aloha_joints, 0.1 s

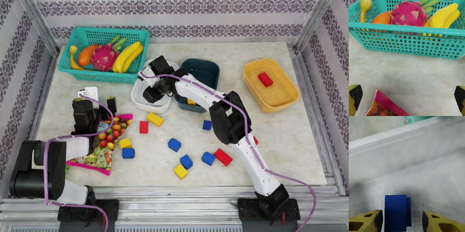R joints 40 144 123 -34 -10 -12, 461 108 45, 32 49 -81, 82 -57 -2, 38. L joints -4 83 23 39 -7 -1, 386 305 113, 93 7 -36, 7 -100 -3, 93. Camera -167 2 953, 49 1 -87, 0 -100 -1
[-0.067, 1.452, 0.398, 0.689, -0.121, -0.026, 1.00, 0.692, 2.516, 2.145, -0.598, -0.180, -0.217, 0.41]

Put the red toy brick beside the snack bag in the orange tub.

[0.080, 1.386, 0.379, 0.671, -0.132, -0.023, 1.00, 0.716, 2.347, 2.099, -0.752, -0.100, -0.053, 0.42]
